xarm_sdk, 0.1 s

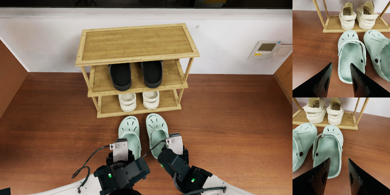R 247 -88 90, 81 8 -59, 15 -99 7, 42. L 218 118 97, 79 13 -60, 14 -99 -4, 42. Camera -11 9 786, 59 1 -80, 2 -100 0
right.set_servo_cartesian([246.9, -88.4, 89.9, 172.9, -53.8, 14.3])
right.set_gripper_position(388)
left.set_servo_cartesian([218.2, 117.8, 97.4, -176.6, -53.2, 5.2])
left.set_gripper_position(387)

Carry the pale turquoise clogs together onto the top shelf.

right.set_servo_cartesian([247.0, -88.4, 89.9, 172.9, -53.8, 14.3])
right.set_gripper_position(384)
left.set_servo_cartesian([216.3, 122.7, 91.6, -172.9, -53.3, 2.7])
left.set_gripper_position(390)
